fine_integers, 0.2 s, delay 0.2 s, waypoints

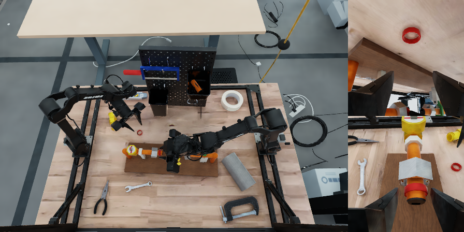R -46 50 115, 5 82 -57, 100 -6 0, 39. L 104 184 74, -47 -47 -74, 70 -71 1, 46. Camera -314 -31 1029, 45 2 -89, 0 -100 -3
-4587,4979,11531,-17031,-15990,-8849,3887,10399,18363,7436,25029,10180,-9542,4630

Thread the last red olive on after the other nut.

-4587,4979,12131,-17033,-15919,-8845,4066,10399,18363,7036,25000,10138,-9592,4624
